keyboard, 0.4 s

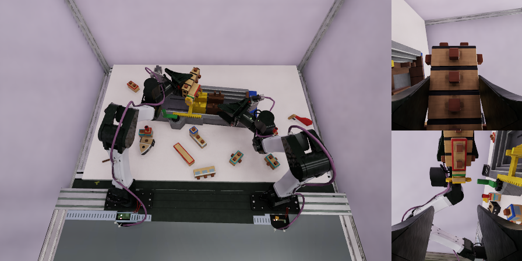R 95 740 507, -74 -8 67, 0 99 11, 61. L -41 730 662, 71 -5 70, 4 -99 -11, 63. Camera 935, -1 88 48, 100 2 0

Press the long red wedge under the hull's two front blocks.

R> a9 f10 s11 q3 l7 L> a42 w18 q5 x41
